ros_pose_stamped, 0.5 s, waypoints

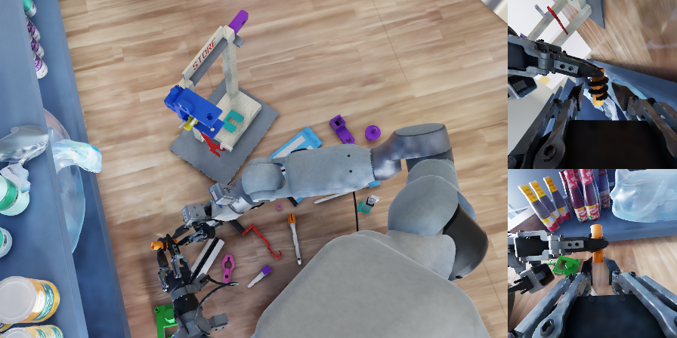R 371 64 195, 25 81 -53, 91 -39 -17, 20. L 386 85 208, 91 -39 -17, 14 66 -74, 51. Camera 116 44 1433, 19 -20 -96, -72 -69 0
right_pose: {position: {x: 0.3714, y: 0.0643, z: 0.1946}, orientation: {x: -0.752, y: -0.446, z: -0.360, w: 0.325}}
right_gripper: {position: 0.0200}
left_pose: {position: {x: 0.3865, y: 0.0845, z: 0.2075}, orientation: {x: -0.170, y: 0.747, z: -0.378, w: 0.520}}
left_gripper: {position: 0.0509}

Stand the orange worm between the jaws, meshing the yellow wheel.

right_pose: {position: {x: 0.3713, y: 0.0641, z: 0.1946}, orientation: {x: -0.752, y: -0.446, z: -0.360, w: 0.325}}
right_gripper: {position: 0.0000}
left_pose: {position: {x: 0.3868, y: 0.0842, z: 0.2083}, orientation: {x: -0.172, y: 0.746, z: -0.380, w: 0.520}}
left_gripper: {position: 0.0000}
